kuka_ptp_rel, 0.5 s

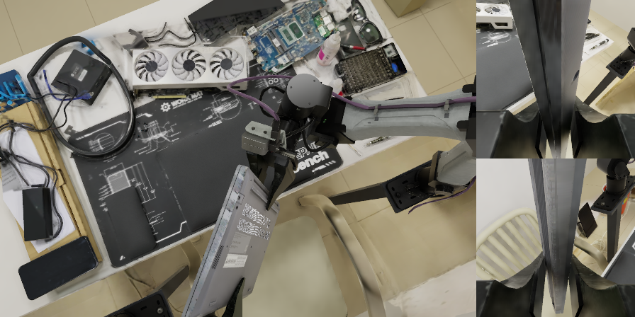R joints 50 106 60 46 -82 18, 123 10 207, -67 74 0, 71 64 -29, 24. L joints -122 55 21 33 -75 -17, 15 118 206, 69 -73 -1, -70 -67 25, 21. Camera 106 67 812, 17 -8 -98, -42 -91 0

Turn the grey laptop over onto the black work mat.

R: PTP_REL {A1 0.58, A2 -4.02, A3 -7.31, A4 2.60, A5 0.61, A6 -45.76}
R: GRIP(0.0)
L: PTP_REL {A1 -1.57, A2 8.75, A3 1.57, A4 7.22, A5 -1.49, A6 44.30}
L: GRIP(0.0)
